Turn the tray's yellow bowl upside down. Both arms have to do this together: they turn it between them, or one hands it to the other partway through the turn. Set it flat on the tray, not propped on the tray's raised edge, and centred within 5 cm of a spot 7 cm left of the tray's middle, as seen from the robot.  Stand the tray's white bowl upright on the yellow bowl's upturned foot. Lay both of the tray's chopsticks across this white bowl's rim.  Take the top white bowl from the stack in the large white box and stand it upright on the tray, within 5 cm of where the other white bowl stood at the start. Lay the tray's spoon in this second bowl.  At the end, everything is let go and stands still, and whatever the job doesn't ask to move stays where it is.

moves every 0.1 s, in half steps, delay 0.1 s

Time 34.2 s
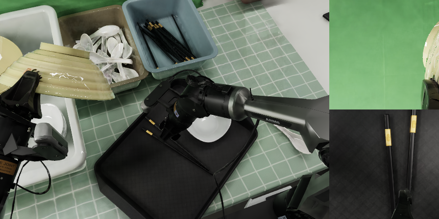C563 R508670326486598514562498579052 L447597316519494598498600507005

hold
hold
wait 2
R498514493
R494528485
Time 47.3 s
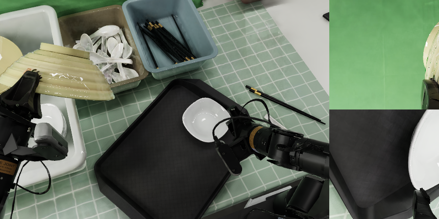C563 R544666324483582555443446562027 L447597316519494598498600507005

R499500491504494493500
R502500494504496495500
R505502497
R504502499
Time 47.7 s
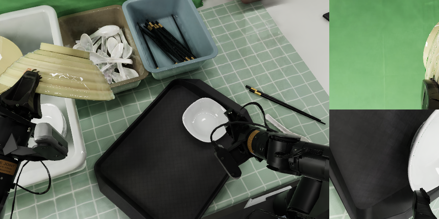C563 R543666323483581556441446560027 L447597316519494598498600507005

R507502498
R507502498
R507502498
R504502499
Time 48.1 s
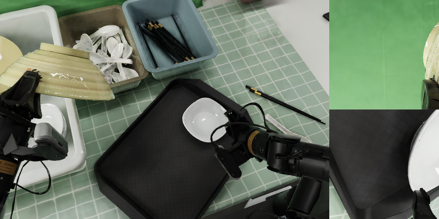C563 R544666323483581556440446559027 L447597316519494598498600507005

hold
hold
hold
hold
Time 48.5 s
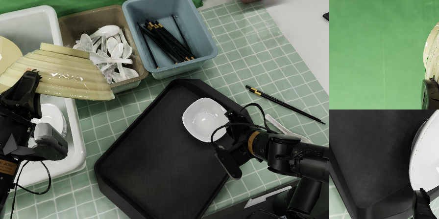C563 R544666323483581557440446559027 L447597316519494598498600507005

R498510499
R498520499
R496536501
R489542503
R484544503
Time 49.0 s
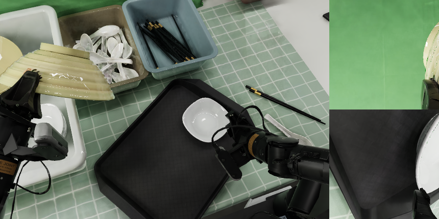C563 R545669323484580558441446559027 L447597316519494598498600507005

R485528501
R485524501
R487524502
R487524502
